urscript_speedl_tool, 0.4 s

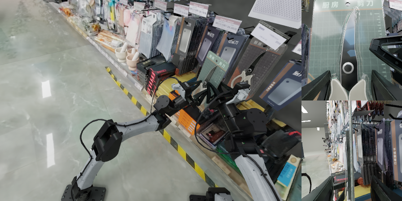R 265 338 422, -28 -34 90, 94 9 33, 50. L 235 374 453, 77 -56 29, 36 1 -93, 54. Camera 821, 2 72 70, 100 -3 0

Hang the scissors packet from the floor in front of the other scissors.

speedl(in_tool([-0.002, 0.003, 0.000, -0.01, 0.00, 0.00]), a=5) # right
rq_move(124) # right
speedl(in_tool([0.000, 0.000, 0.000, 0.00, 0.00, 0.00]), a=5) # left
rq_move(124) # left
